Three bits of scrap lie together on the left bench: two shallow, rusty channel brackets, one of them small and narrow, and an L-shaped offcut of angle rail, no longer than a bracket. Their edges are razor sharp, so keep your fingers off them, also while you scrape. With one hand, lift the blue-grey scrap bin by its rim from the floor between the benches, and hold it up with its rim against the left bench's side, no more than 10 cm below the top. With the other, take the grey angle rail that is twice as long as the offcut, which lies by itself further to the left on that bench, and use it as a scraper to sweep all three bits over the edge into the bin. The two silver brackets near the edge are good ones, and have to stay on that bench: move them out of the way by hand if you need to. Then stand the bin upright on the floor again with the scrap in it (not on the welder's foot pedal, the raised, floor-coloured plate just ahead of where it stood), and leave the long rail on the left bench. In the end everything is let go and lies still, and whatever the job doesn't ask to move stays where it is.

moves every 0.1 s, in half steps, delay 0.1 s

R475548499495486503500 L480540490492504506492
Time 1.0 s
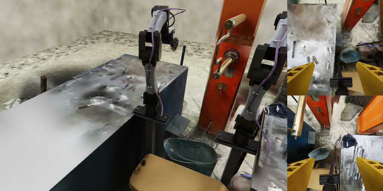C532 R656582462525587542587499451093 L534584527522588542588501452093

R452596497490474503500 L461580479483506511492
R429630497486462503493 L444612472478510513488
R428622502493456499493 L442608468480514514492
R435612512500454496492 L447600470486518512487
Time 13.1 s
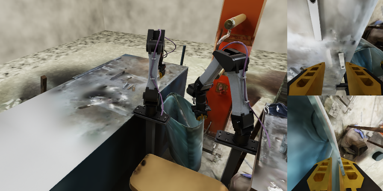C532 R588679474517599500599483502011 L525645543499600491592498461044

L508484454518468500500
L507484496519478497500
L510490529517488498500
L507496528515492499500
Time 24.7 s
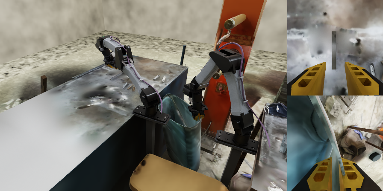C532 R584680476518598499598482507011 L446639578525590537583500445040

R495498507 L494486505504500505500
R495498507 L495480507505500506500
R495498507 L495480507505500506500
R495498509 L478510477490500512500
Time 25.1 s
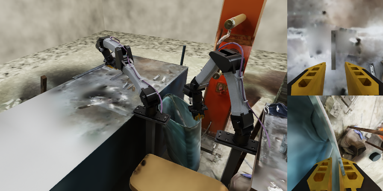C532 R584680476518598499598482507011 L446639578525590537583500445040

R495498507 L461538448475500517500
R495498507 L457558434469500518500
R493498508 L459572433466500517500
R495498509 L461562448476498514500
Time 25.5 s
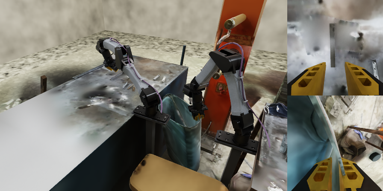C532 R584680476518598499598482507011 L444646573521594527582497444040

R495498509 L465544466486498512500
R495498507 L473522477494500510500
R495498507 L477504485497500508500
R495498509 L481498485497498508500
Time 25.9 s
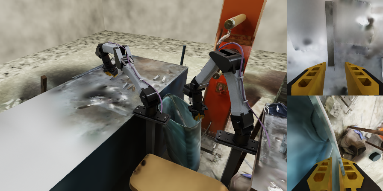C532 R584680476518598499598482507011 L442652571519596523582497443040

R495498509 L481496485496498506500
R495498507 L485496483495498504500
R495498507 L485498483495498504500
R495498507 L488498484495498504500
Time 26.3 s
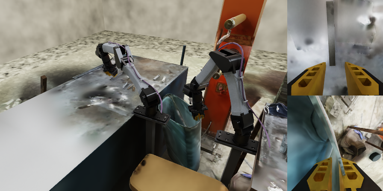C532 R584680476518598499598482507011 L440652570517596523582499443040

R495498507 L491498487
R495498507 L496500493
R495498507 L501502497
R494498510 L504506498
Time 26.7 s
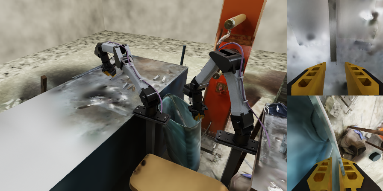C532 R584680476518598499598482507011 L439651569515596522583500444040

R495498507 L504506498
R495498509 L504506498
R495498507 L504502500
R495498507
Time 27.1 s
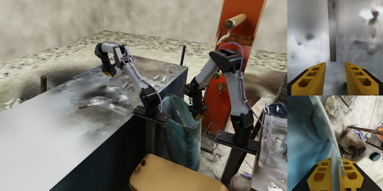C532 R584680476518598499598482507011 L439651568515596522583500444040

R495498507
R495498507
R495498507
R495498507 L501506502
R495498507 L501512502
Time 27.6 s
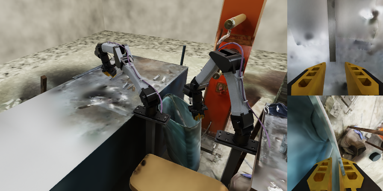C532 R584680476518598499598482507011 L439652568516596521583499444040

R495498507 L500516500
R495498507 L499516503
R494498510 L496512506
R493498508 L493510508
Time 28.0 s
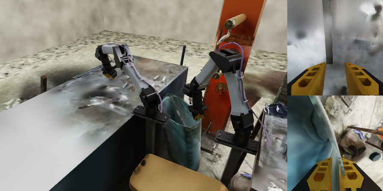C532 R584680476518598499598482507011 L440656567517597519583497444040

R495498507 L494504510
R495498507 L495498507
R495498507 L495494507504500503480
R495498509 L495494507503500501480
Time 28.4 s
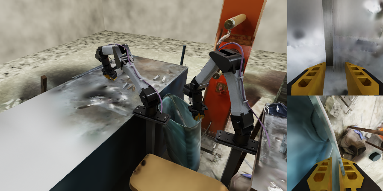C532 R584680476518598499598482507011 L440657567516597520583498444032

R495498507 L496494506503500501489
R493498508 L496494506
R495498507 L495494504
R494498510 L495494504
R495498507 L495494504
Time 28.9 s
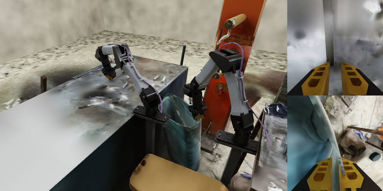C532 R584680476518598499598482507011 L440657568516597521583498444021

R493498508 L499498503
R495498507 L500502500500500500480
R495498509 L503506496499500498480
R495498509 L503506496499500498493
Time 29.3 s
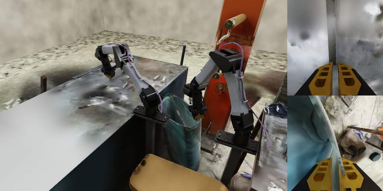C532 R584680476518598499598482507011 L439656568515596522583500444002

R493498508 L503506496
R493498508 L503506496
R493498508 L503506496
R495498507 L503504496
R495498507 L503504496
R495498507 L503504496
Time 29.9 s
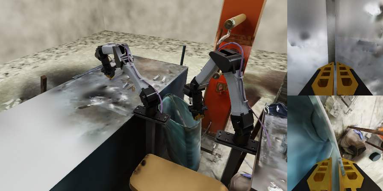C532 R584680476518598499598482507011 L439656568515596522583500444002

R494498510 L503504496
R495498507 L504504498
R495498507 L503504496
R493498508 L502504499
R495498507 L504504498
R495498507 L504504498
R495498507 L501504497
R495498507 L501504497
R495498507 L502504499
R493498508 L502504499
R495498507 L504456485
R495498507 L506408472
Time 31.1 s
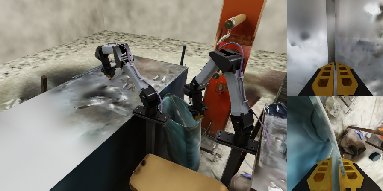C532 R584680476518598499598482507011 L439656568515596522583500444002

R495498507 L524392435511486495499
R495498507 L533382408524472495499
R495498509 L546396384538458495499
R495498507 L526410407553450503499
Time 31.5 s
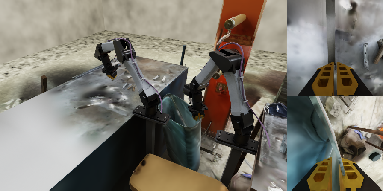C532 R584680476518598499598482507011 L449645548523595521587489453002

R494498510 L520440419555446504499
R493498508 L520460423555446502499
R493498508 L502468468545462505499
R495498509 L485466510536480509499
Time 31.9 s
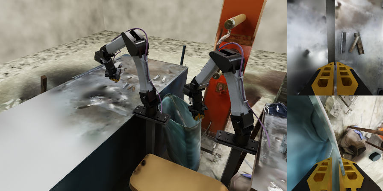C532 R584680476518598499598482507011 L458641526518589541597490477002

R495498507 L469466542527492514499
R493498508 L476478538520498510499
R494498510 L484482530515498508499
R495498507 L486482527512498507499
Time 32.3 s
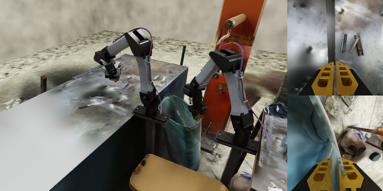C532 R584680476518598499598482507011 L455639529514586548598495480002

R495498507 L488484521510498506499
R495498507 L494488514507500505499
R494498510 L496490511504500505499
R494498510 L498492505
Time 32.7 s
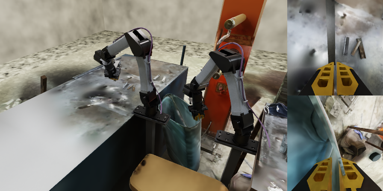C532 R584680476518598499598482507011 L454638532512585552598498481002

R495498507 L499494503
R495498507 L500494500
R495498507 L499496498
R495498507
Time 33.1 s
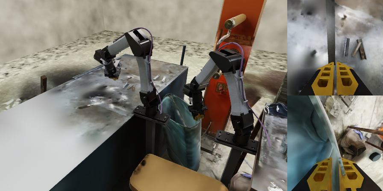C532 R584680476518598499598482507011 L454637532512584552598499481002

R494498510
R495498507
R495498507
R495498507 L500520473487504506499
R495498507 L500538451477506511499
R493498508 L500538451476506510499
R495498507 L501552439469506513499
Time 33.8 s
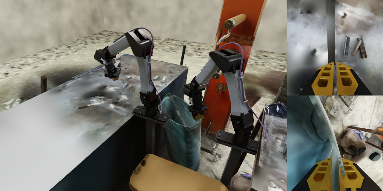C532 R584680476518598499598482507011 L454639529510587549598501479002

R495498509 L501560428462508514499
R495498507 L501574430458506514499
R495498507 L500578440460506513499
R495498507 L495572458466504512499
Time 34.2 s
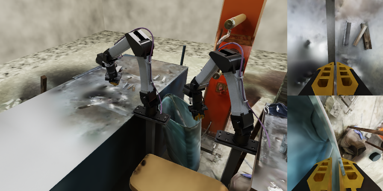C532 R584680476518598499598482507011 L454646522505593536597503477002

R493498508 L495572471470504510499
R493498508 L495566480474504506499
R495498507 L497564479475502503499
R494498510 L512552474479498502499
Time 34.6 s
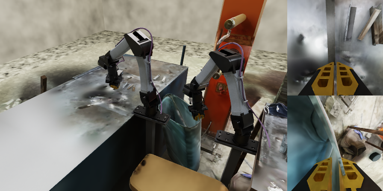C532 R584680476518598499598482507011 L454651521501596528597506475002

R493498508 L528542471480494501499
R494498510 L544534467482490500499
R495498509 L548522470485488501499
R493498508 L551512468487488504499
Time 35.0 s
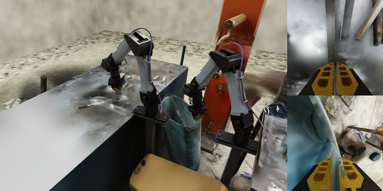C532 R584680476518598499598482507011 L459655519501597524597505476002

R495498507 L556512468486488503499
R495498507 L561514466486488503499
R495498509 L566516466485488501499
R495498509 L573516462485490501499
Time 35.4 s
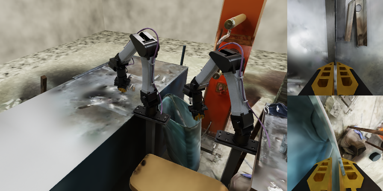C532 R584680476518598499598482507011 L470655517500597523598505479002

R495498507 L581516460485492501499
R493498508 L584516459485496501499
R495498507 L585516456486498503499
R494498510 L560516459486496503499
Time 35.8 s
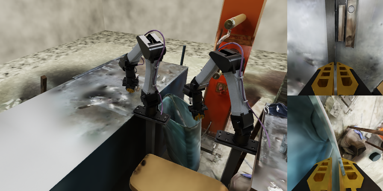C532 R584680476518598499598482507011 L484655515500597522597506477002

R495498507 L559516458486500503499
R495498507 L563516456483504502499
R494498510 L556518455481504503499
R495498507 L561518448481508503499
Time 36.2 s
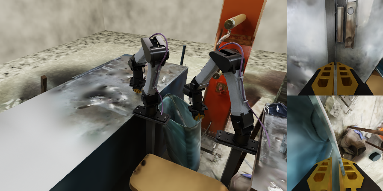C532 R584680476518598499598482507011 L495654514501597523596506471002

R495498507 L563518442480510505499
R493498508 L552518443480510505499
R493498508 L555516440480516505499
R495498507 L555518435481518507499
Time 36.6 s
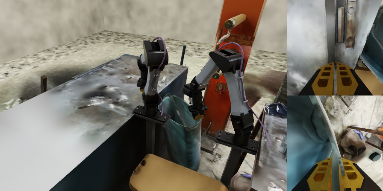C532 R584680476518598499598482507011 L506654511503598522593506463002

R494498510 L543518439481516507499
R495498507 L547518432481516507499
R495498507 L545518429480512510499
R495498507 L535518436482510509499
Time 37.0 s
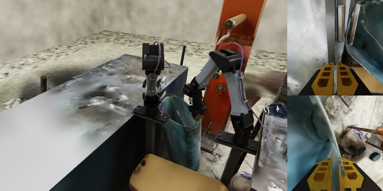C532 R584680476518598499598482507011 L517654506506598521586505450002

R495498507 L534518432482500509499
R495498509 L532518433484490512499
R495498507 L528518439486490512499
R495498507 L507486454499486503499
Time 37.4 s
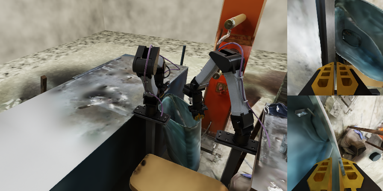C532 R584680476518598499598482506011 L529655498510598517581502442002

R493498508 L485452474512482492499
R495498507 L483426479523488484499
R495498507 L486418480524492481499
R495498507 L489446481511496490499
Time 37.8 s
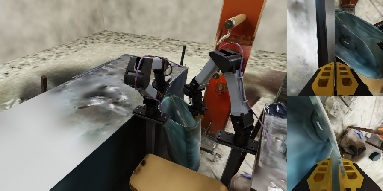C532 R584680476518598499598482506011 L528645496519593532585501448002

R495498507 L491472487
R495498507 L490498489491500504499
R495498507 L490502494492498506499
R495498507 L490500498495498507499
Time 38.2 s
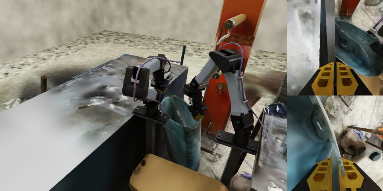C532 R584680476518598499598482506011 L529641494522591534586498448002

R495498507 L492498502496500506499
R495498507 L492498502498500505499
R495498507 L493498504
R495498507 L495498503
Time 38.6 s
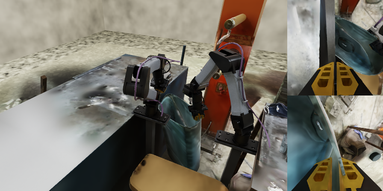C532 R584680476518598499598482506011 L528641494521592533586498448002

R495498507 L495498503
R495498507 L495498504
R495498507 L496500502
R495498507
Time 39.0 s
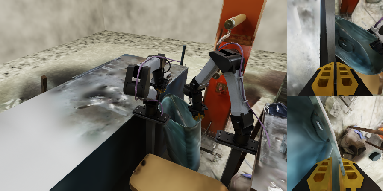C532 R584680476518598499598482506011 L528641494521592533585499448002

R495498507
R495498507
R495498507
R495498507
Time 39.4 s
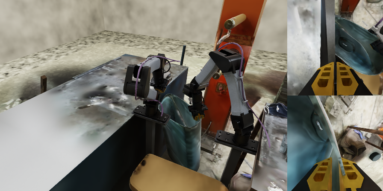C532 R584680476518598499598482506011 L528641494520592533586499448002

R511522499 L464508527495500503499
R525546492 L426514554492500506499
R538584486 L401520575487502506499
R547614477 L413516585493518504499
R555636466 L429510591502528499499
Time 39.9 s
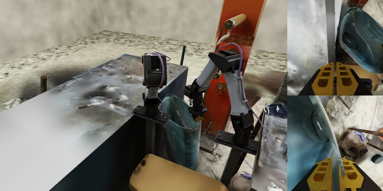C532 R585688478514599504599485505011 L511645501511597521591498460002

R562644454494498496490 L433506591507528501499
R568646438488496495490 L444518576507522501499
R573646426483496493490 L456530564505518502499
R573644417480496492490 L476542541503514501499
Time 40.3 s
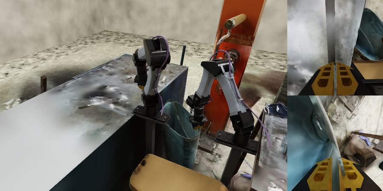C532 R589706480512599510599488504011 L501648511511598517588498453002

R570642416481496494490 L486546527501510502499
R564636422483496493490 L494538519504506503499
R560630431487496495490 L498536510501502502499
R552616439488496497490 L502528499
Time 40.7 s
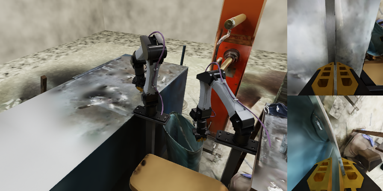C532 R596731475513599506599487505011 L498653516509598517586501449002

R550602442490496498490 L506524490
R545584442490498498490 L508520485
R541572433488498497490 L510520484496502495499
R537556426483498497490 L510520484496502495523
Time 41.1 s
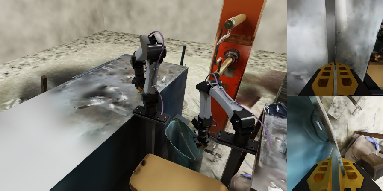C532 R600746478512599511599487504011 L497654517508598518586502449002

R536546415479498497490 L510520484496502495523
R536530409476500496490 L511516486496502495516
R533520408476500496490 L509510491
R530514407476500496490 L506506495
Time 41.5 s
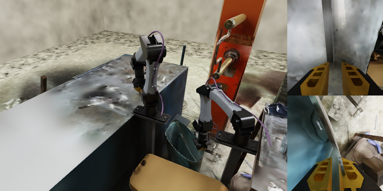C532 R601750478512599512599488506011 L498656515509598516586500449023

R528512411476500496490 L504502498
R527512409476502496490 L504502500
R528512408476502496490 L504500500
R527512409476502496490
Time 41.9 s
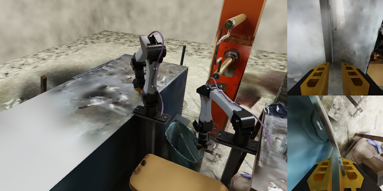C532 R601750478512599513599488506011 L498656515510598516586500449023

R522510422479500497490
R515506435480498496490
R507504454486498498490
R502500477490498498490
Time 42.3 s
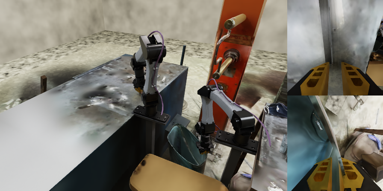C532 R604751470513599506599487505011 L498656515510598516586499449023

R499498489494498501490
R496498502
R496498506
R496498506
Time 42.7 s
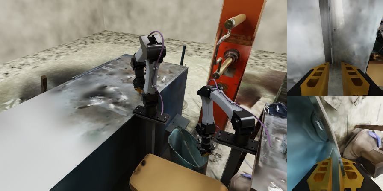C532 R605751466513599502599487507011 L498656515510598516586499449023

R496498506
R497498504
R501498502
R502498499
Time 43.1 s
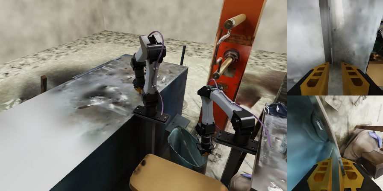C532 R604752467513599503599487507011 L498656515510598516586499449023

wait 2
R500508500 L500462500502500499500
R500520500 L500424500505498497500
R499530498 L499388503509500496500
R502540495 L499364507513500496500
